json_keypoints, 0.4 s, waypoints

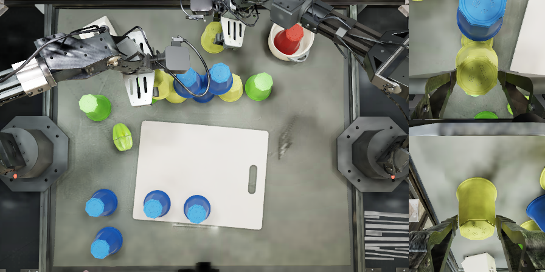R 321 -34 66, 0 41 -91, -100 1 0, 52. L 174 120 142, 1 -21 -98, -99 -12 1, 51. Camera 2 1 850, 5 -1 -100, 0 -100 1
{"right": {"points": [320.7, -82.6, 175.7, 356.6, -33.9, 66.0, 284.9, -33.4, 66.2]}, "left": {"points": [172.5, 144.4, 259.0, 138.9, 115.6, 141.9, 209.5, 123.9, 141.2]}}

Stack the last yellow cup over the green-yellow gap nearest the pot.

{"right": {"points": [322.2, -83.2, 179.8, 350.2, -34.3, 70.1, 294.3, -33.9, 70.3]}, "left": {"points": [172.5, 147.5, 262.2, 137.5, 118.1, 145.1, 211.3, 127.5, 144.4]}}
